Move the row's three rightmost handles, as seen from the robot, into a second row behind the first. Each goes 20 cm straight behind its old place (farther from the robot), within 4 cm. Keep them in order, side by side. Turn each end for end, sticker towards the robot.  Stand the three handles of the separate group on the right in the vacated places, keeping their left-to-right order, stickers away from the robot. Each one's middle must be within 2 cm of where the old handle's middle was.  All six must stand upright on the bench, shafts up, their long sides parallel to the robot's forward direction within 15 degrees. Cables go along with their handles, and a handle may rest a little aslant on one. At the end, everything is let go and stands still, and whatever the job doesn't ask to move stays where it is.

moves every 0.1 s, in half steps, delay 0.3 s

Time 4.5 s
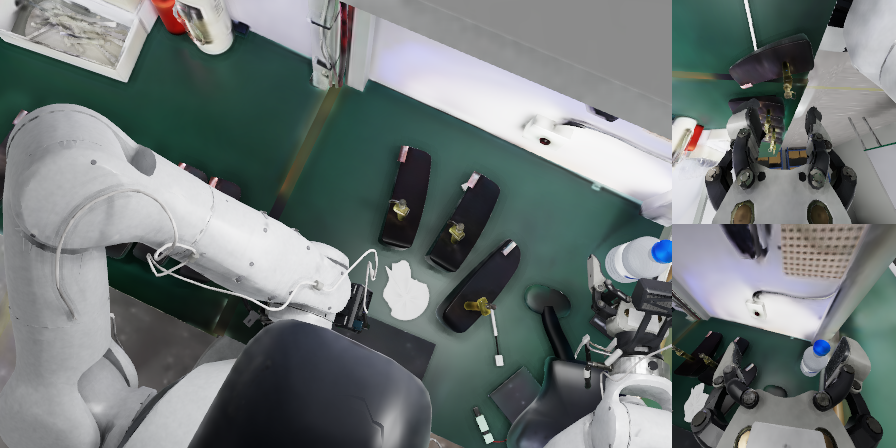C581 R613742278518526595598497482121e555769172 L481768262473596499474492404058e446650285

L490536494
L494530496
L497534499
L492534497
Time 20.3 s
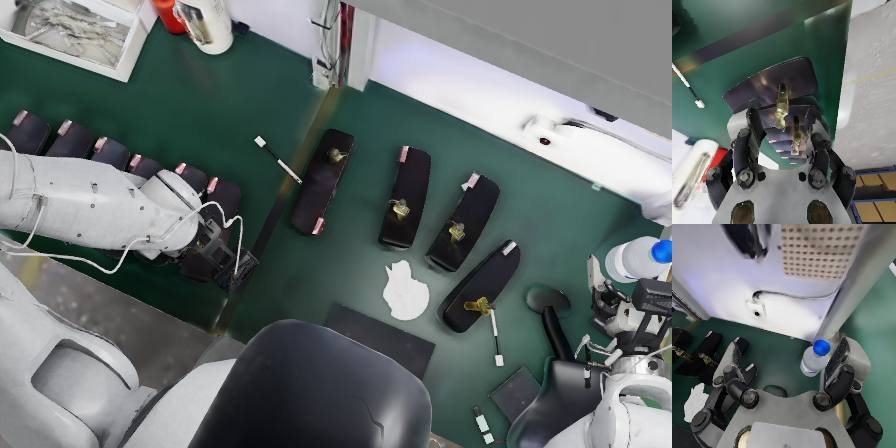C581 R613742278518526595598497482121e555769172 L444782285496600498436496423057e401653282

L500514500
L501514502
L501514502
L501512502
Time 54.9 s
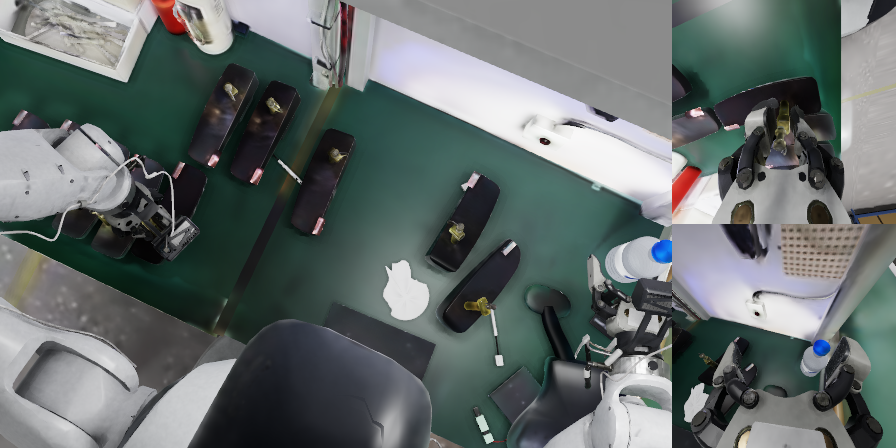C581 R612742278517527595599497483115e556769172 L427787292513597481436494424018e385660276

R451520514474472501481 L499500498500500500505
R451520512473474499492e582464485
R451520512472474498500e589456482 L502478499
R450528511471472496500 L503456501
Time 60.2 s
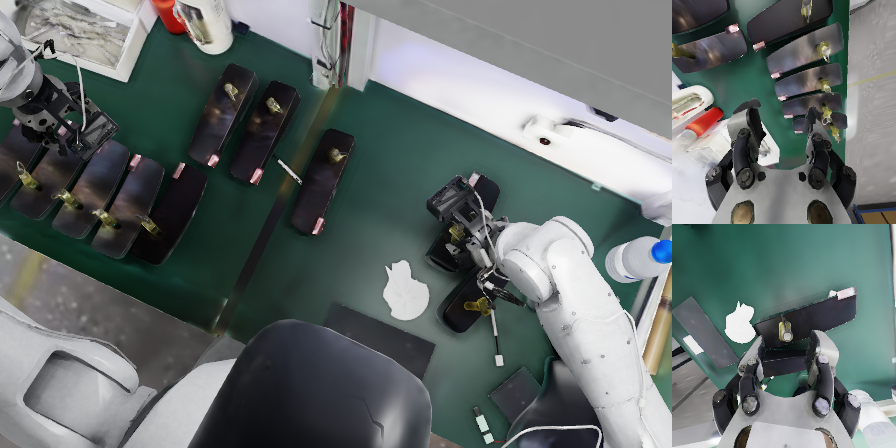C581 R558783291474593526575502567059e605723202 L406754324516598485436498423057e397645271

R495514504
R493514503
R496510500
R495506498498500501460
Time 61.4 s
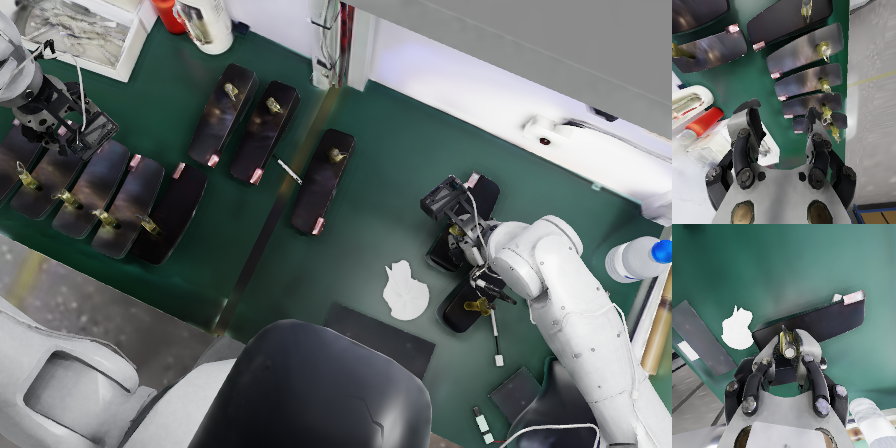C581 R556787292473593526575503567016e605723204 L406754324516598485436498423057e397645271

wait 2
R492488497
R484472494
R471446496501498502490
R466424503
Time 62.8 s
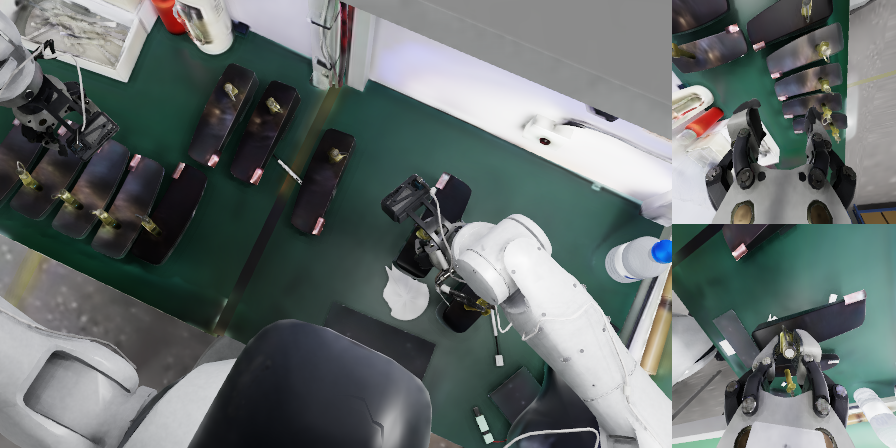C581 R538771288473593524573504568016e604717211 L406754324516598485436498423057e397645271

R430494493e480480541
R431492495e479476543
R433490499504496498490
R429492500504496500490
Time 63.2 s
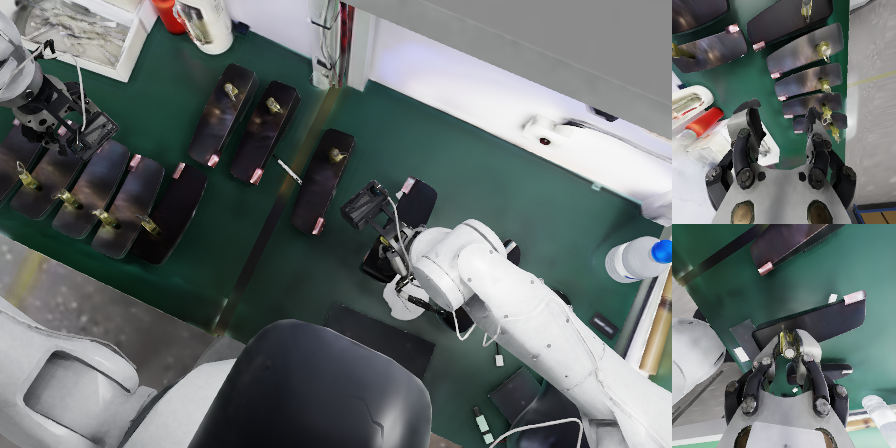C581 R524770285472593523572504569016e599718219 L406754324516598485436498423057e397645271

R429494500
R429494500503496501490e463482544
R429492500e460478546
R434490505
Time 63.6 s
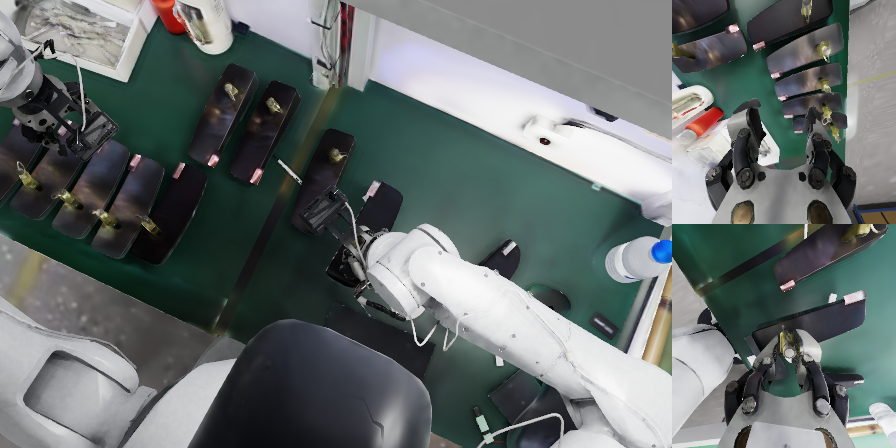C581 R508770284473593523571503570016e592715229 L406754324516598485436498423057e397645271

R432492506
R429494505503496501490
R428494508
R428494508e445482537
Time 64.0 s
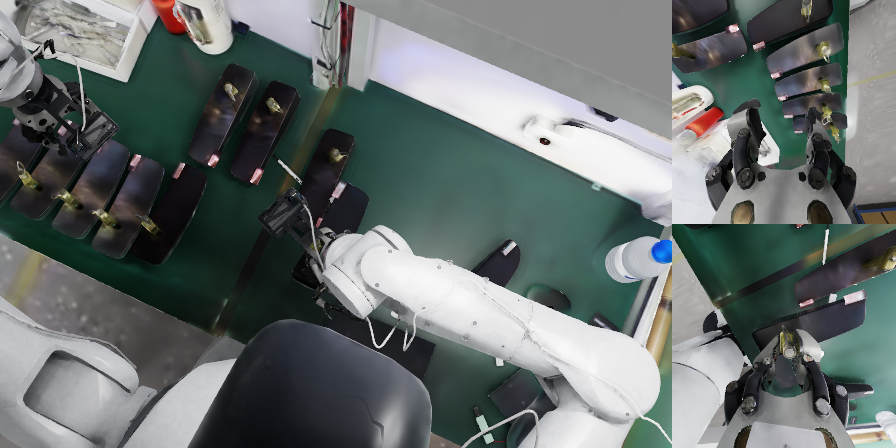C581 R493770283472593523570504571016e583714237 L406754324516598485436498423057e397645271

R428494508503498501490e441480535
R432492510
R431492513502498499490
R430494511
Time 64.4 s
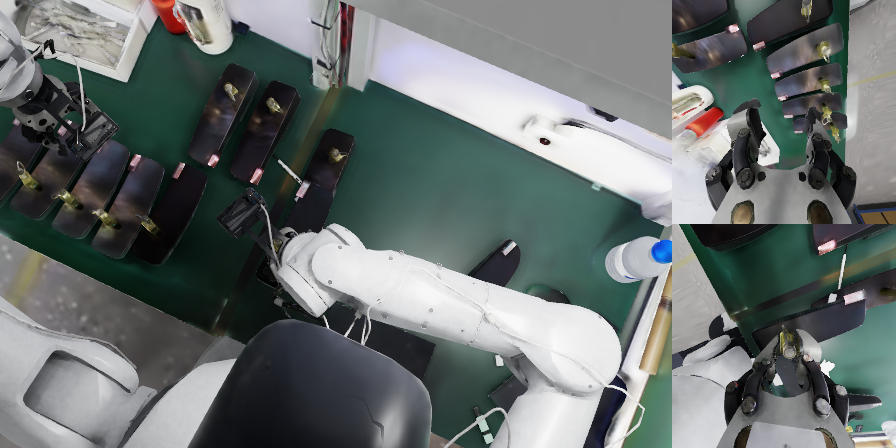C581 R479770283471593522568504573016e572713245 L406754324516598485436498423057e397645271

R430494511503498501490
R430494511
R429498514503498501490
R431502513
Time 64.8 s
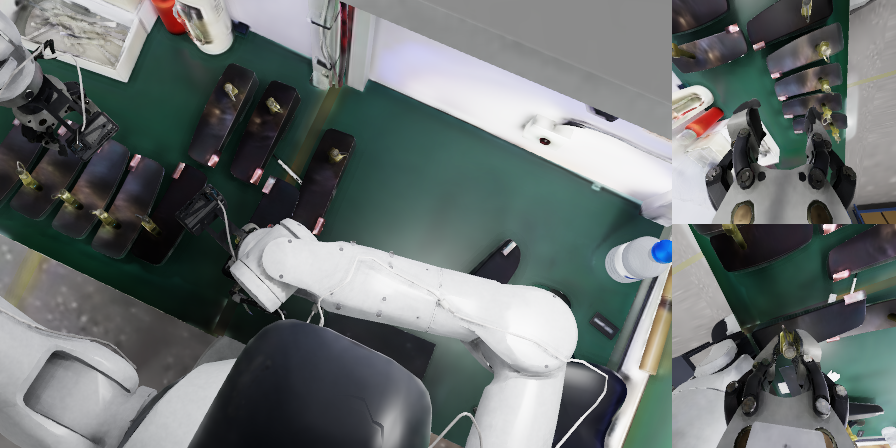C581 R467769285471593522567503574016e560712249 L406754324516598485436498423057e397645271

R439522511
R449538509501498502490
R473528504
R484524503
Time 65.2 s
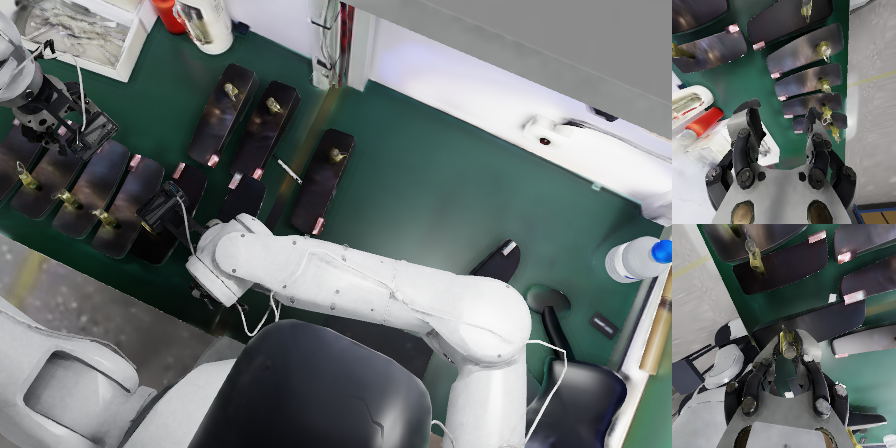C581 R451771287471593522566503575016e547712252 L406754324516598485436498423057e397645271

R486530507
R487532504
R488524503
R488518503
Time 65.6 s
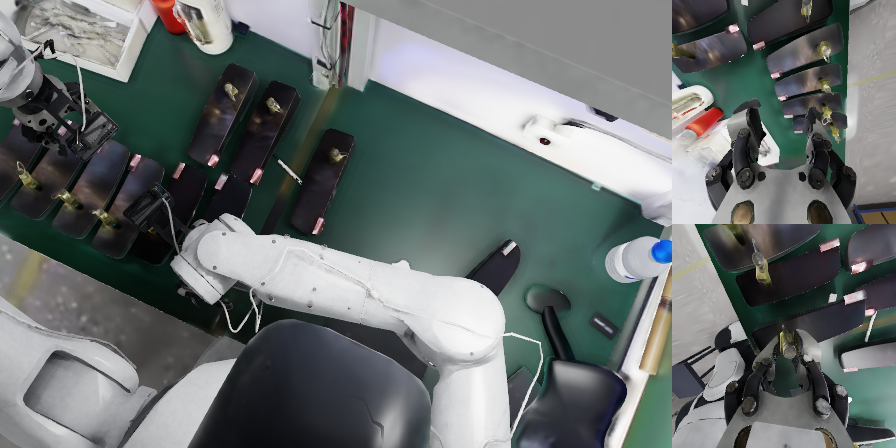C581 R447778288470593522565503576016e541715252 L406754324516598485436498423057e397645271

R491514504
R493510503
R493510503
R493510503
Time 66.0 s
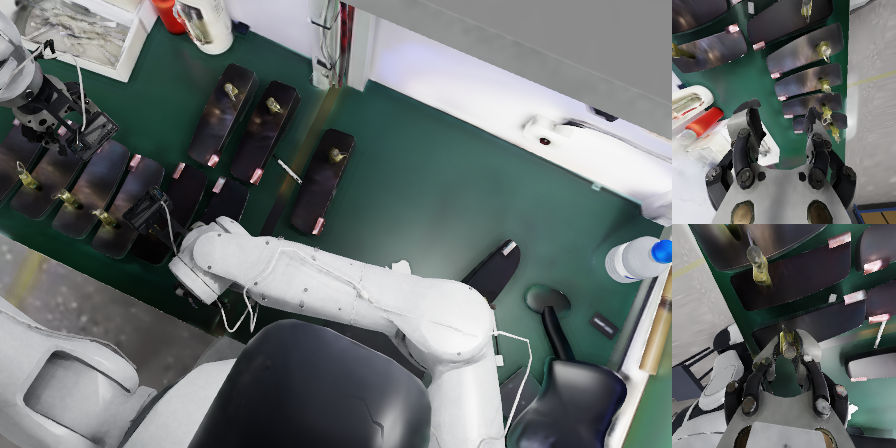C581 R445783288471593522565503576016e539718251 L406754324516598485436498423057e397645271

R493510503
R494506505
R495500504e496514495
R497496504e498512496
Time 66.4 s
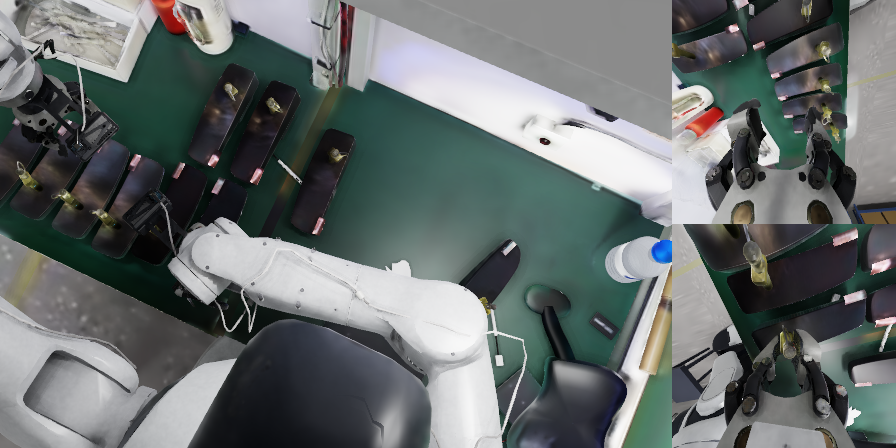C581 R444786288471593522565503576016e538720250 L406754324516598485436498423057e397645271

R496496500
R497496504
R497494504
R497494504
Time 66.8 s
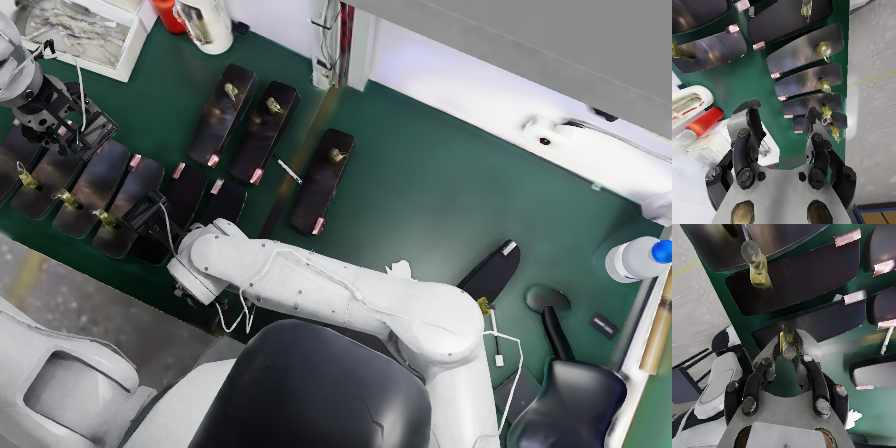C581 R444787288471593522565503576016e537721250 L406754324516598485436498423057e397645271

R499498503
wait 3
R500498500500500500540
R500498500500498500540
R500500500500498500534
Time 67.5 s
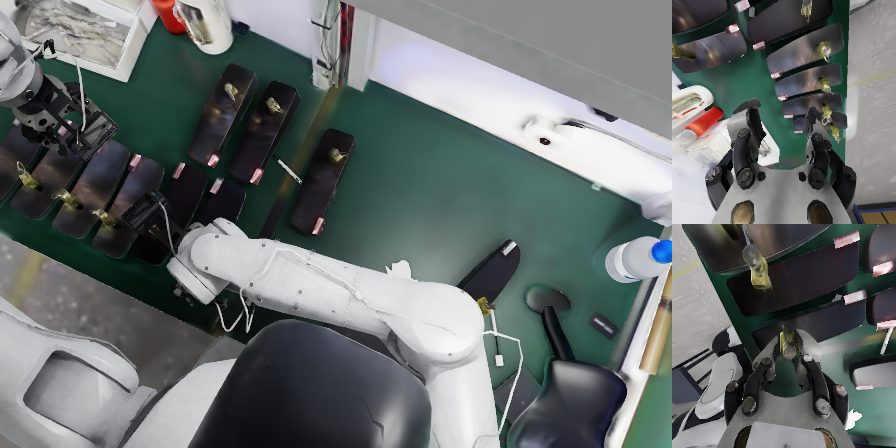C581 R444787288470593522565503576016e537721250 L406754324516598485436498423057e397645271

R502502499499500498515
hold
hold
hold
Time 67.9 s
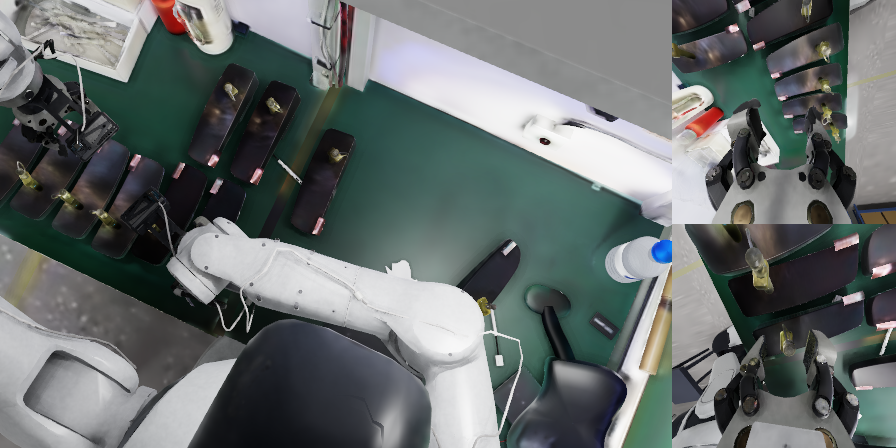C581 R443786288470593522565503576055e537721250 L406754324516598485436498423057e397645271

hold
R501480502
R502458504
R501420506
R504394505
R521406501504502503500
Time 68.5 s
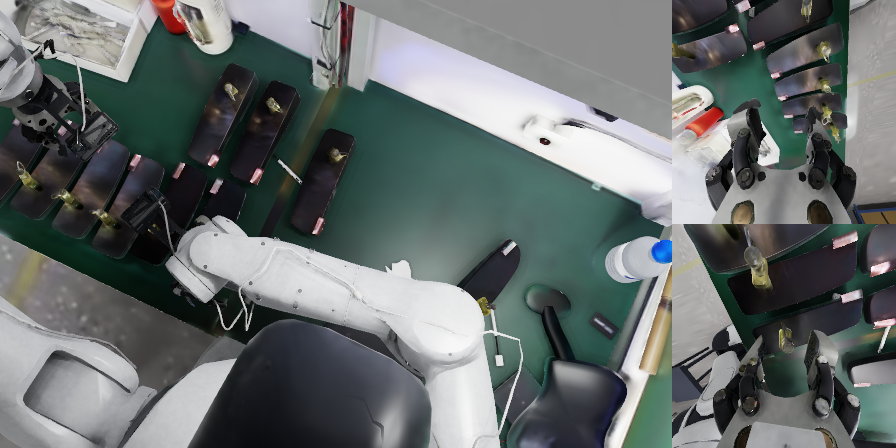C581 R444784288471593521565503576057e537720250 L406754324516598485436498423057e397645271

R539430497502504504500
R557464489499504503500
R565482487499506503500
R569498483498506501500
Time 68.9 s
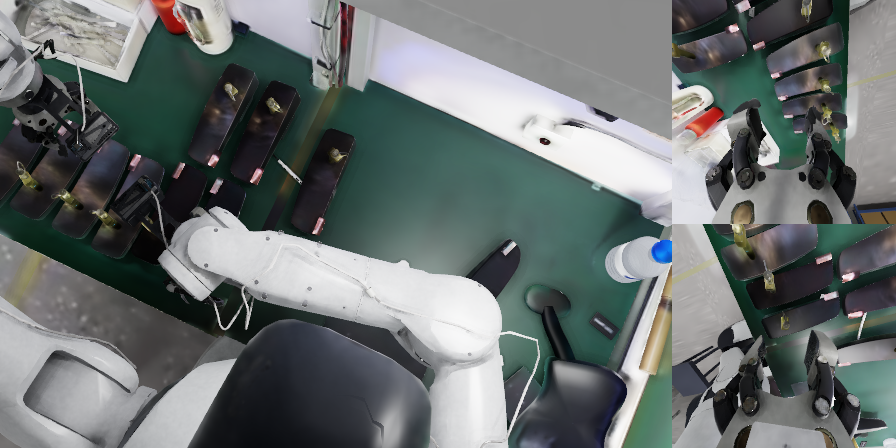C581 R447767288470593522566503575057e541712252 L406754324516598485436498423057e397645271

R567498482499506503500e574488487
R568500481499506503500e575486484
R571500486501506502500
R569500483499506503500
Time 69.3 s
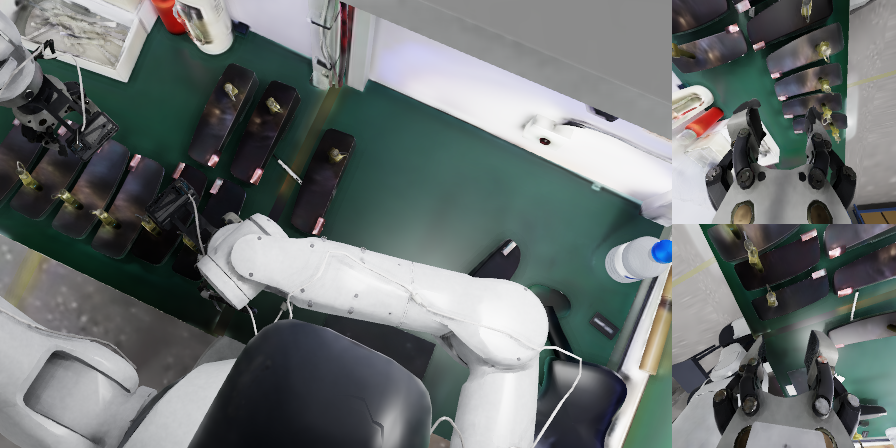C581 R462764284469593522569506572057e557711250 L406754324516598485436498423057e397645271

R567500482499508503500
R567500482497508504500
R567500482497506504500
R567500482499506503500e565494460
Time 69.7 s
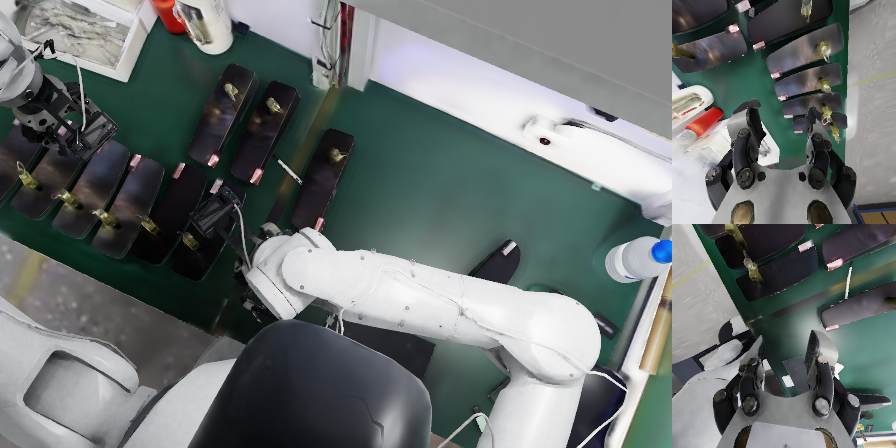C581 R476764281470593523573506568057e571710245 L406754324516598485436498423057e397645271

R566500480499506503500e563494456
R567500483499506503500
R567502483500506504500
R567502483500506504500
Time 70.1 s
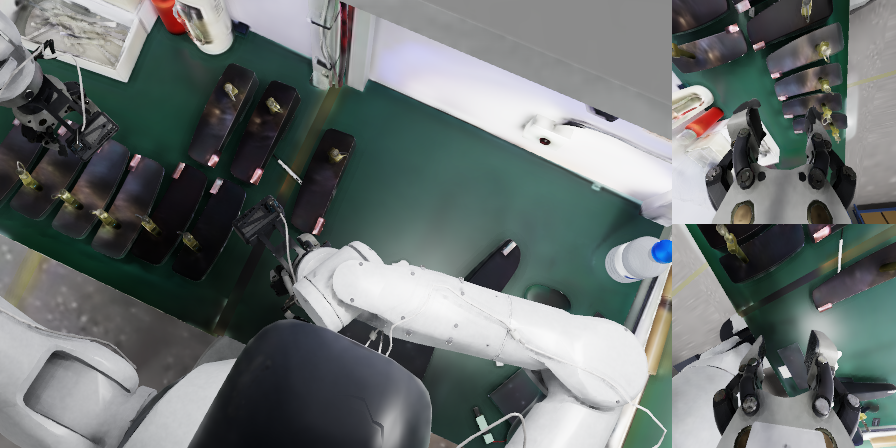C581 R490764277469592523576509565057e584711237 L406754324516598485436498423057e397645271

R567502482499506503500
R567500482499508503500
R567500482497508504500
R567500482499506503500
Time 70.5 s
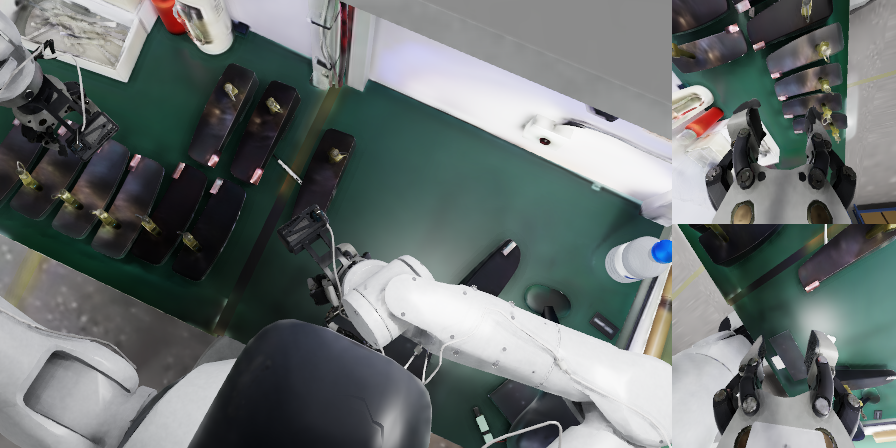C581 R504765274469592524578511562057e596711226 L406754324516598485436498423057e397645271

R567500482499506503500
R567500482500508504500
R567500483500508504500
R567502482499508503500
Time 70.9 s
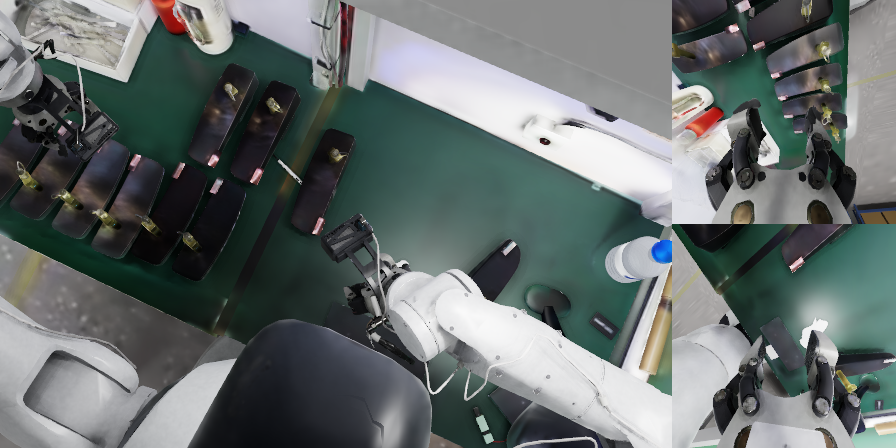C581 R518765270468592524580513558057e604710212 L406754324516598485436498423057e397645271

R567502483499508503500
R567502483499508503500
R569502483499508503500
R567500482499508503500
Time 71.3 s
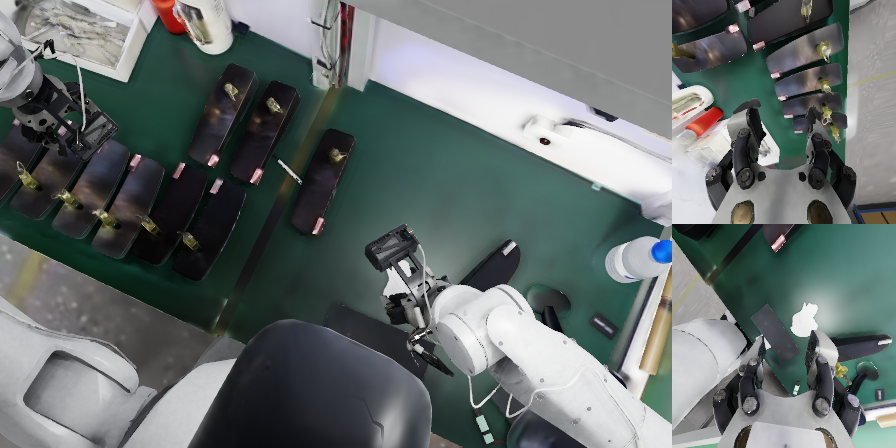C581 R532765266467591525583515554057e610709196 L406754324516598485436498423057e397645271

R567500483499508503500
R567502483500508504500
R570502484500508504500
R571502482499508503500
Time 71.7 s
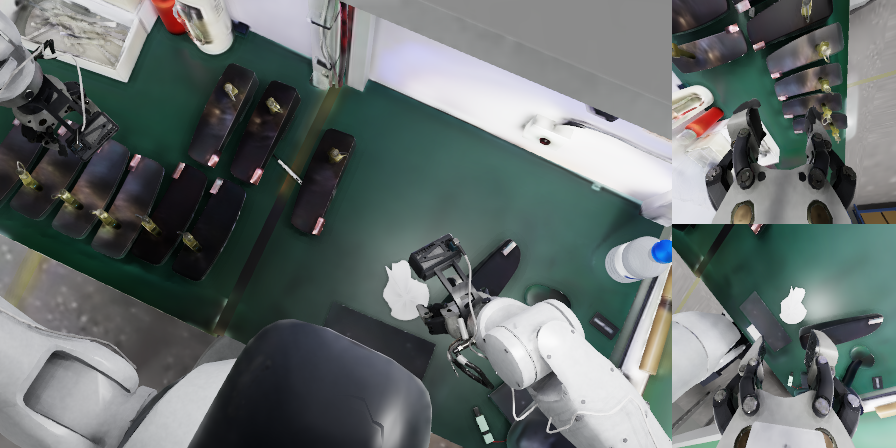C581 R546765262467591526585517550057e612707182 L406754324516598485436498423057e397645271

R567502483499508503500
R542502491498506501500
R536500492500506500500
R537500489
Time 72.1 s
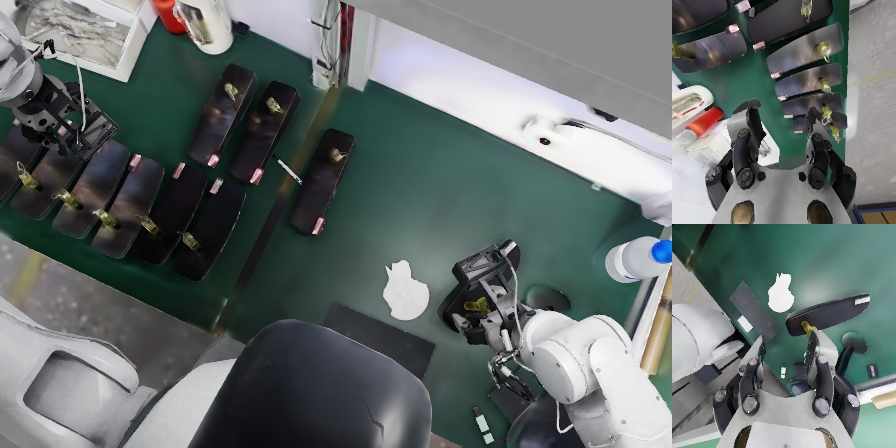C581 R558765259466590527586519547057e612706170 L406754324516598485436498423057e397645271

R539500493501504502500
R529500495
R524502495499504503500
R520502495
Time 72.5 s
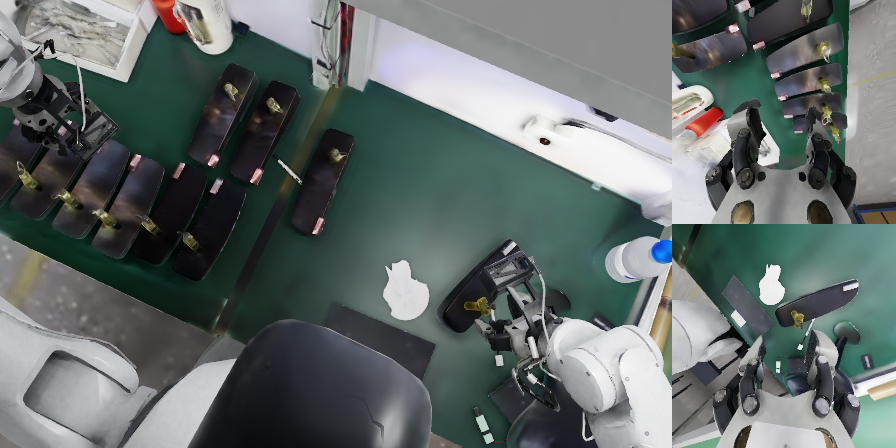C581 R567765257466590528587519544057e610704164 L406754324516598485436498423057e397645271

R517502494
R513500496
R513500496500502500500
R515500495
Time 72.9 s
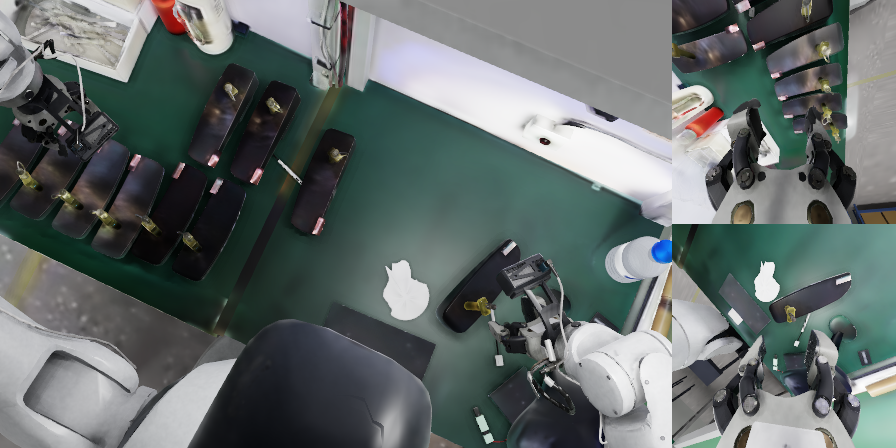C581 R571765256465589528588520543057e610704161 L406754324516598485436498423057e397645271

R513500496
R508500498
hold
hold
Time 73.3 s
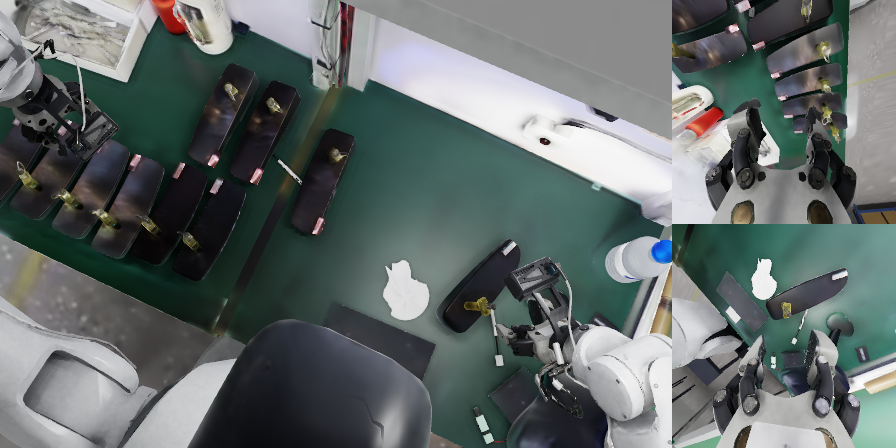C581 R574766255466589529588520542057e609703160 L406754324516598485436498423057e397645271

hold
R492518506500502500500
R485536510
R475552512
R473558513
R481538507
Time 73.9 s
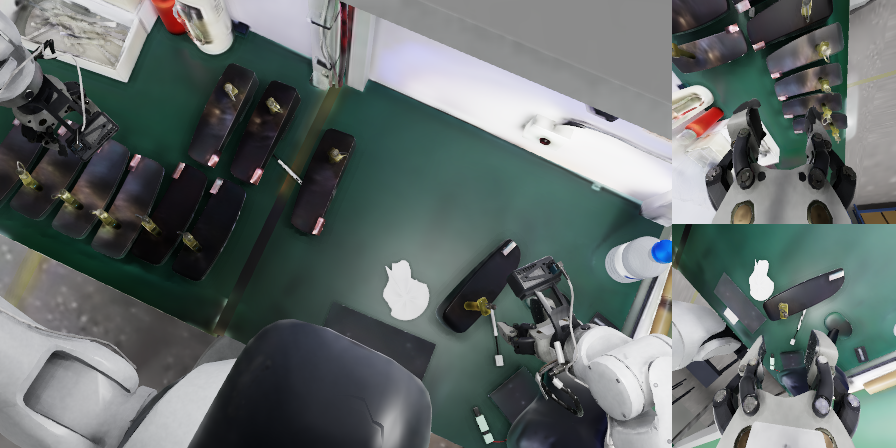C581 R573769256466589530589520541057e610704161 L406754324516598485436498423057e397645271

R485532505
R485534511500502500500
R483536506
R488526503
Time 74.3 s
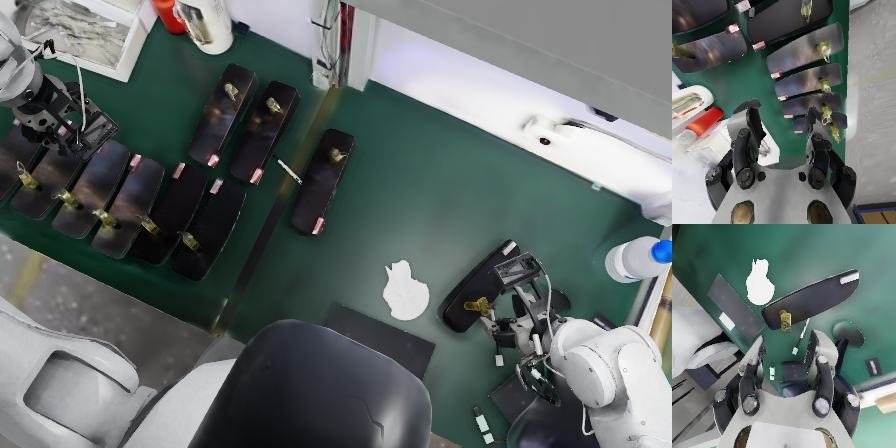C581 R569777259466589530589520542057e611706165 L406754324516598485436498423057e397645271

R491522504
R491518504
R490518502
R493516503
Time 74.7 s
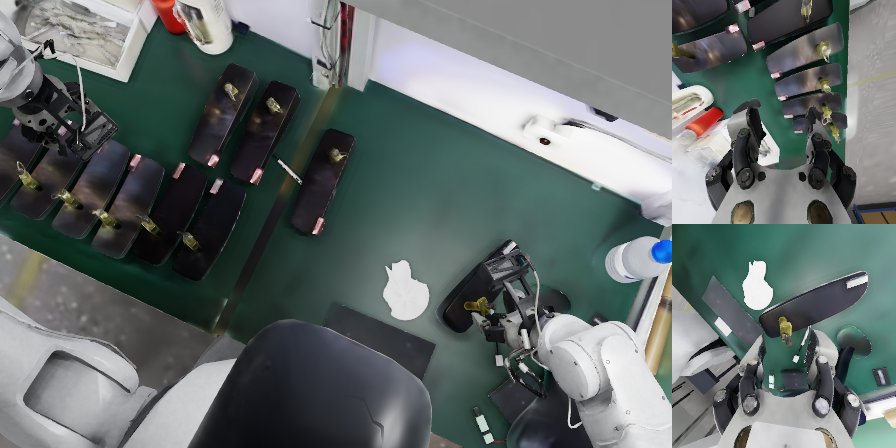C581 R567782260466589529589520541057e611708168 L406754324516598485436498423057e397645271

R493516503
R493514503
R495514503
R496508502498502501460
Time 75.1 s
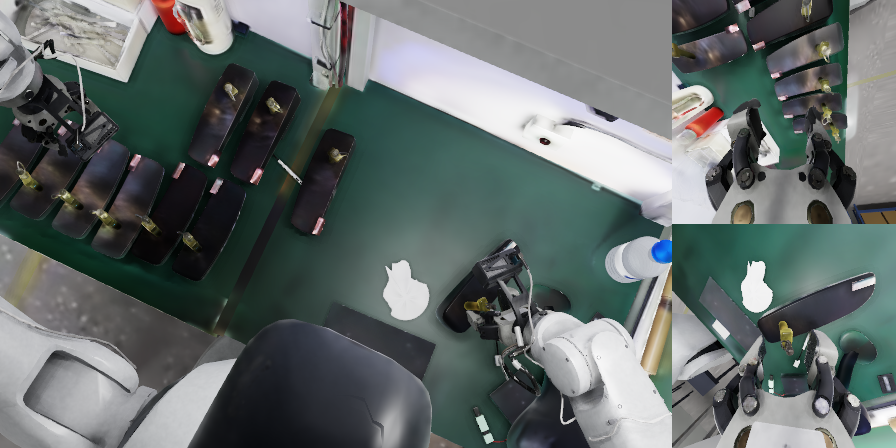C581 R566785261466589529589520541057e611709170 L406754324516598485436498423057e397645271

R498504501498502501460
R497502499500500500460
R499502498500500500474
R500502500500500500484
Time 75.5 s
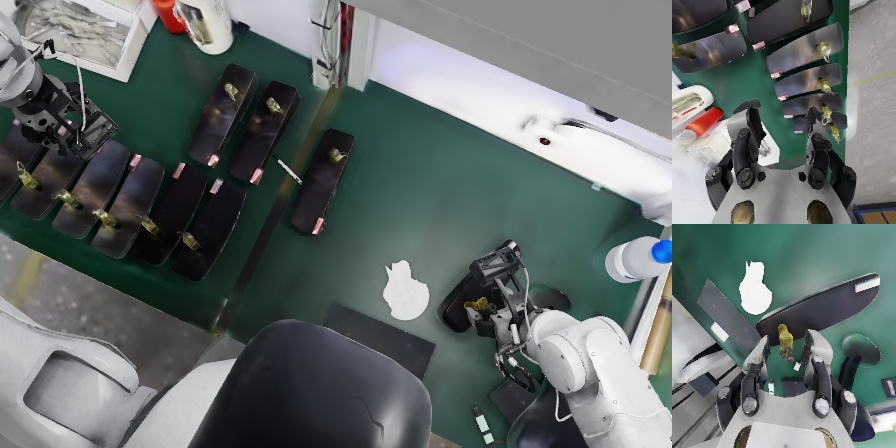C581 R565787261466589529589521540026e611709171 L406754324516598485436498423057e397645271

R500502500500500500484
R500502500500500500484
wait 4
R490494498
R479486499500498500490
R460468499500494500490
R446454503503492501490
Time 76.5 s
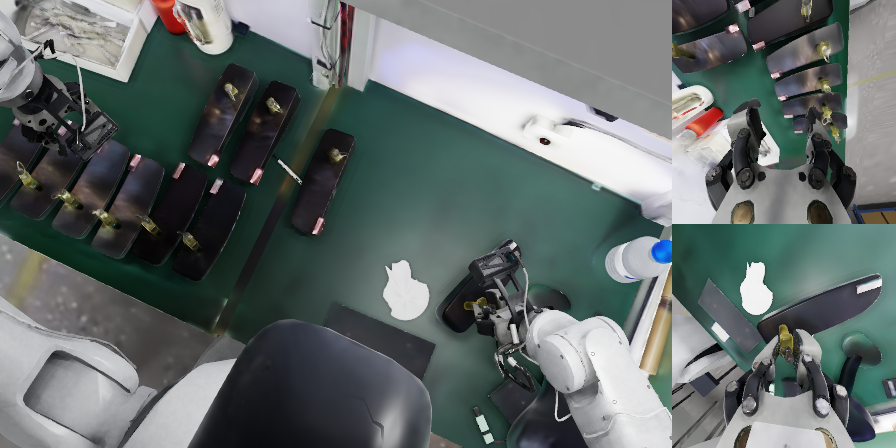C581 R564787261466590529589521540017e611709172 L406754324516598485436498423057e397645271

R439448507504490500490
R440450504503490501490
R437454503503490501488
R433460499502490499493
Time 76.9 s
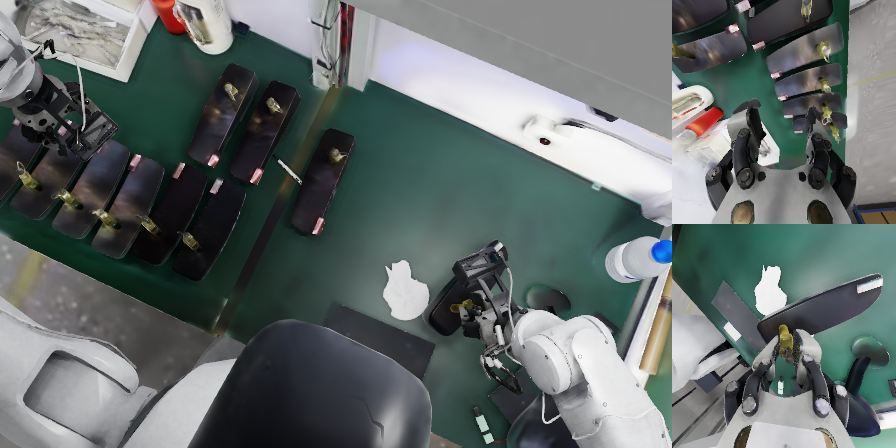C581 R557781260465590527588521543015e612709174 L406754324516598485436498423057e397645271

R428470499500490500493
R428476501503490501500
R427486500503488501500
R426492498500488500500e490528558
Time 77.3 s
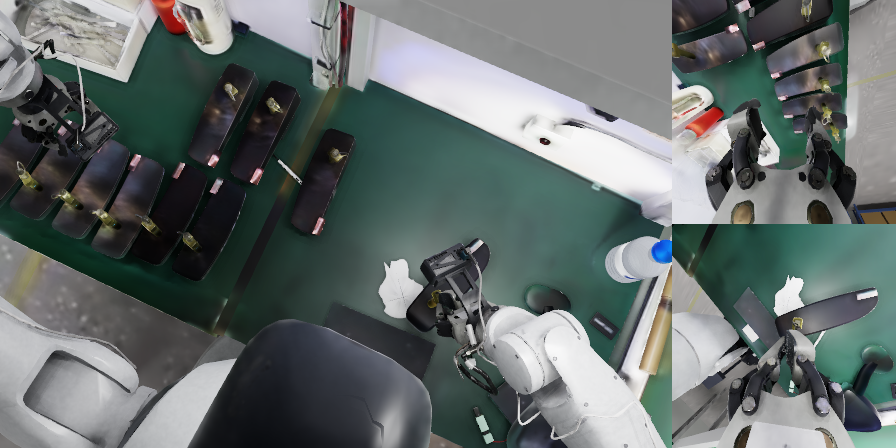C581 R544773261464590526586521547000e612710180 L406754324516598485436498423057e397645271

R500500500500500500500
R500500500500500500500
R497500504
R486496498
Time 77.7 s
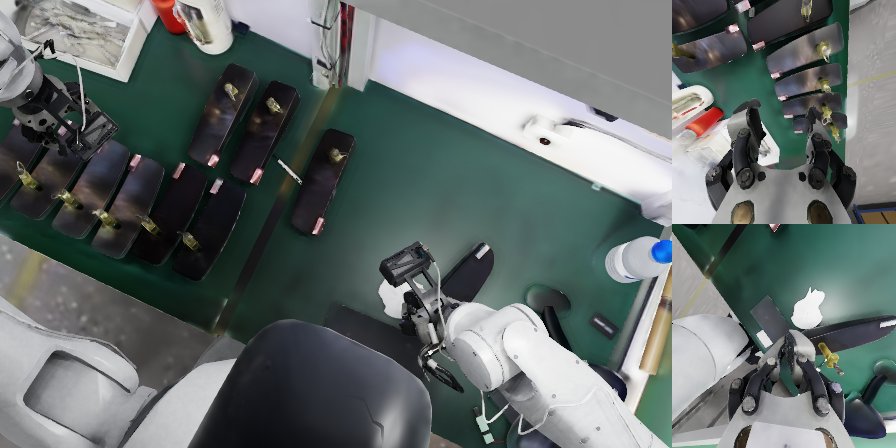C581 R532771261463590524583521553000e611713190 L406754324516598485436498423057e397645271

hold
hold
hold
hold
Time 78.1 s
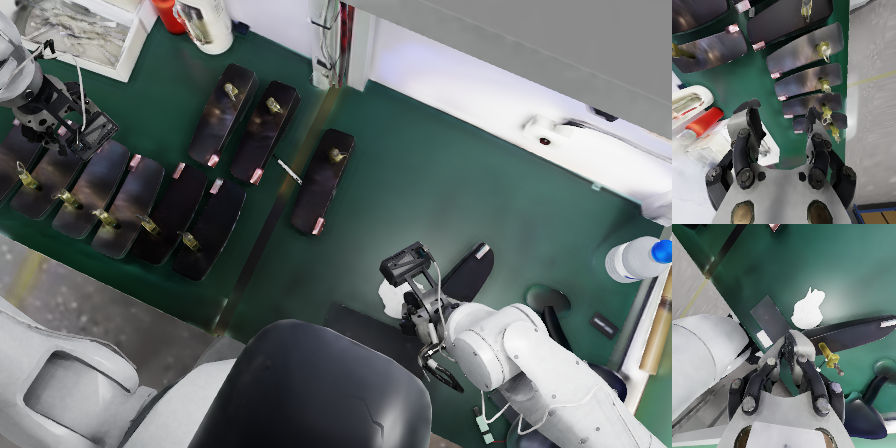C581 R532771261463590524583520552000e611713189 L406754324516598485436498423057e397645271

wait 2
R509494500500500500540
R518488496500502500540
R534480493500504500540
R548474488502504499528
R557474489503506501515
R558478488503506501506
R561484489500506500500
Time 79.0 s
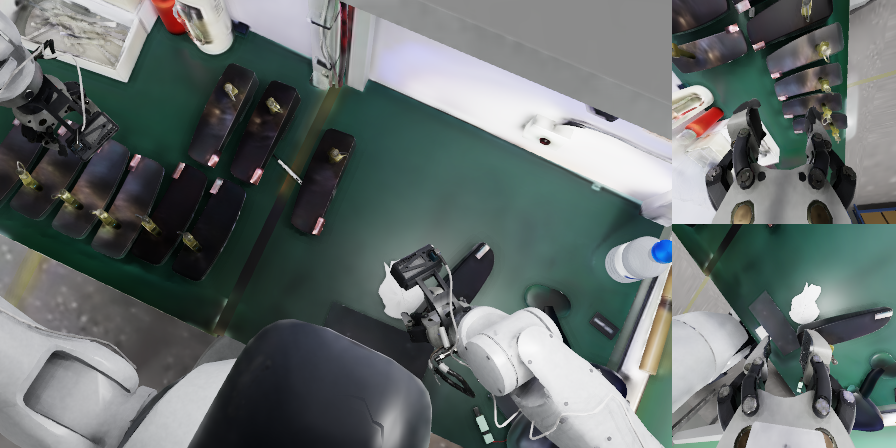C581 R538768259464590524584520551052e612711183 L406754324516598485436498423057e397645271

R558488488500506500500
R539492493
R532498493
R532500493500502500500
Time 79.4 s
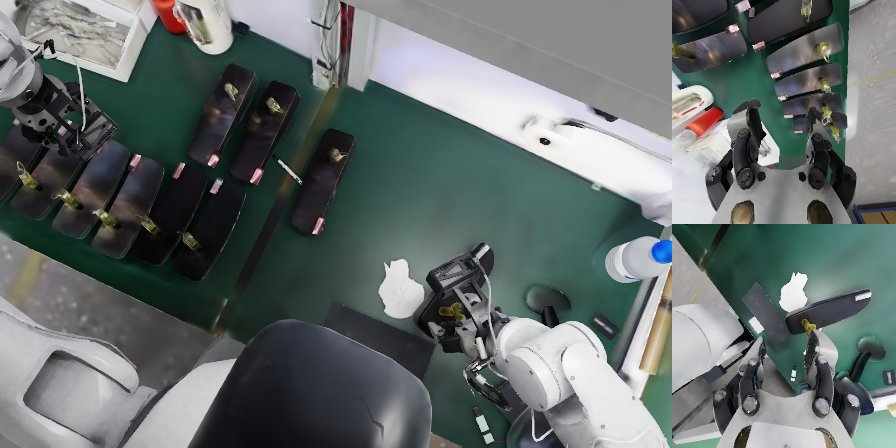C581 R550765256464590526585521548057e612707172 L406754324516598485436498423057e397645271

R534500493
R526500494500504500500
R521500497
R516502497
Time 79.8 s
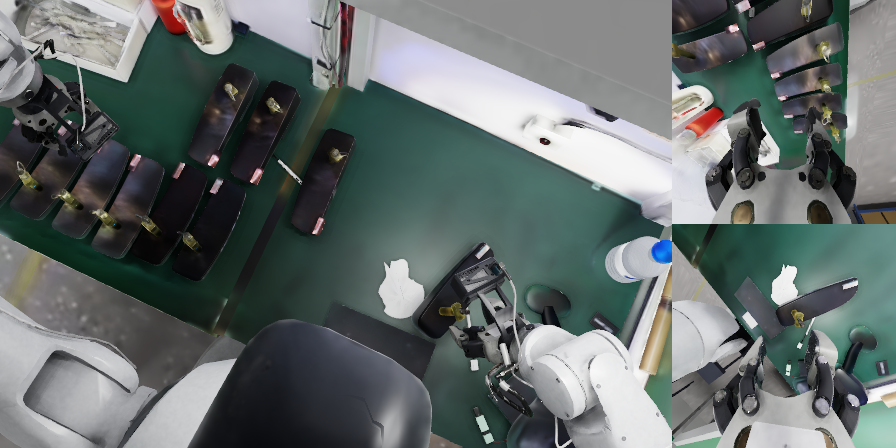C581 R556765254465590527586520547057e611705166 L406754324516598485436498423057e397645271

R514502498
R514502498
R513504496501502502500
R513504496
